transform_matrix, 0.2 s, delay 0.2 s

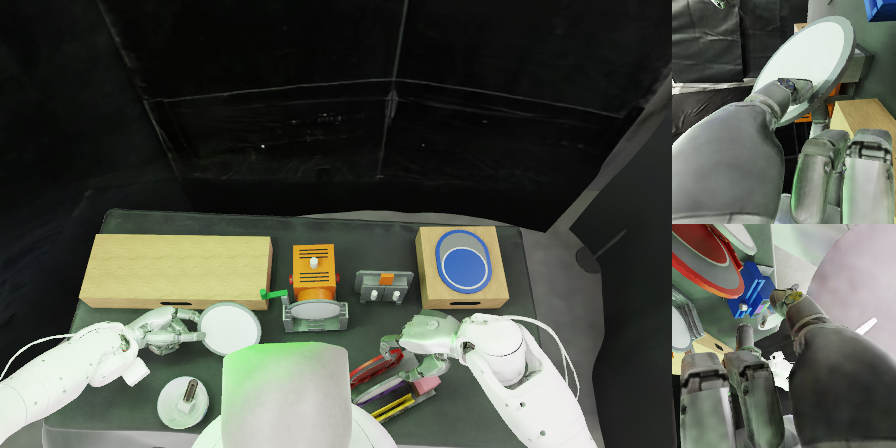R 262 -176 251, -25 33 -91, -79 -61 -1, 32, tips -49 -74 198, -46 -114 198, -26 -78 97, -6 -80 91, 13 -87 80. L 337 235 161, -13 -96 -24, 72 8 -69, 4, tips -39 90 189, -40 101 189, -25 78 97, -4 81 92, 15 85 82. Camera 48 -43 1220, 48 0 -88, 4 -100 2
right matrix: 0.559 -0.791 -0.249 0.262 -0.719 -0.612 0.329 -0.176 -0.413 -0.006 -0.911 0.251; gripper: 0.032; thumb: -0.049 -0.074 0.198; index: -0.046 -0.114 0.198; middle: -0.026 -0.078 0.097; ring: -0.006 -0.080 0.091; little: 0.013 -0.087 0.080
left matrix: -0.679 0.722 -0.131 0.337 0.266 0.076 -0.961 0.235 -0.684 -0.687 -0.243 0.161; gripper: 0.004; thumb: -0.039 0.090 0.189; index: -0.040 0.101 0.189; middle: -0.025 0.078 0.097; ring: -0.004 0.081 0.092; little: 0.015 0.085 0.082

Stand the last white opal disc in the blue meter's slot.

right matrix: 0.560 -0.790 -0.249 0.262 -0.719 -0.613 0.328 -0.176 -0.412 -0.005 -0.911 0.251; gripper: 0.033; thumb: -0.048 -0.075 0.198
left matrix: -0.282 0.898 -0.338 0.316 0.568 -0.127 -0.813 0.177 -0.773 -0.421 -0.474 0.177; gripper: 0.000; thumb: -0.039 0.089 0.189
